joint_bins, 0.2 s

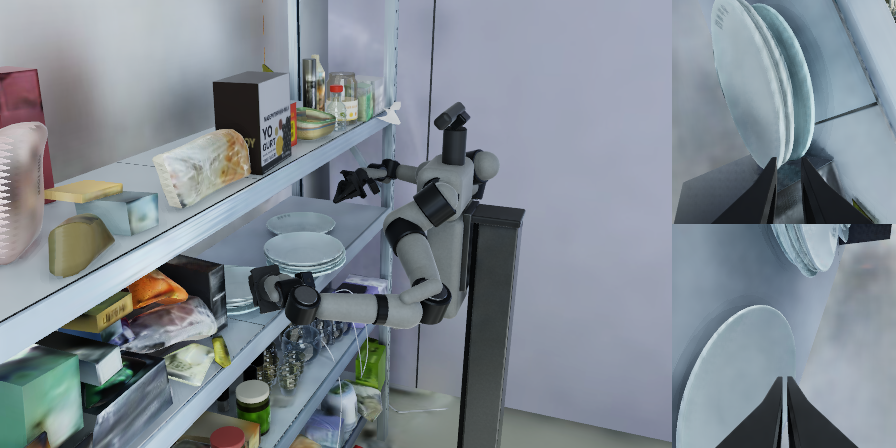R joints 20 67 35 -121 5 -57 -52, 398 -219 115, 37 81 -45, 30 35 89, 3. L joints 39 63 66 -98 6 -71 -59, 336 438 87, 67 -50 -55, -42 36 -83, 15. Camera -362 1679 779, 35 -87 -34, -93 -37 0

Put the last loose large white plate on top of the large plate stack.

136 128 142 131 127 130 125 51 128 128 128 128 128 128 128 41
